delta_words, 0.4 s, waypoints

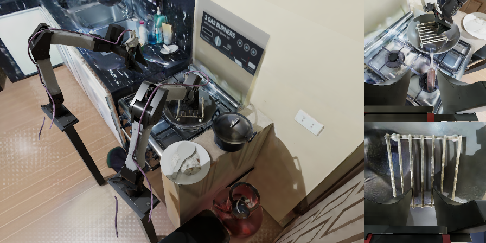R 37 885 827, 11 82 57, 99 -6 -10, 45. L -197 730 976, 89 34 -29, -31 0 -95, 56. Camera 926, 0 77 64, 100 0 0

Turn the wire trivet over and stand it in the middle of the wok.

R left 2 down 17 near 5 tipnear 1 close 45 L right 0 tipaway 0 open 1
